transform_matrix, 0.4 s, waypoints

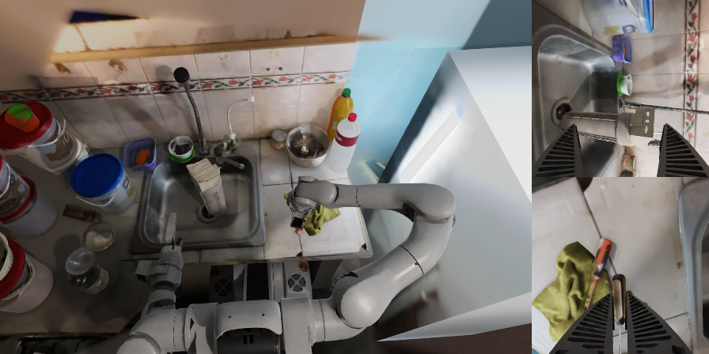R 456 -180 74, 31 -2 -95, 30 95 7, 17. L 367 267 166, 94 1 -35, 35 -3 94, 118. Camera -94 -47 1230, 52 -1 -85, -6 -100 -2
right matrix: -0.905 0.297 0.306 0.456 0.305 0.952 -0.022 -0.180 -0.298 0.073 -0.952 0.074; gripper: 0.017
left matrix: -0.004 0.346 0.938 0.367 1.000 -0.027 0.014 0.267 0.030 0.938 -0.346 0.166; gripper: 0.118

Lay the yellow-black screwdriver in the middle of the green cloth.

right matrix: -0.753 0.580 0.312 0.456 0.591 0.804 -0.069 -0.232 -0.291 0.133 -0.948 0.071; gripper: 0.011
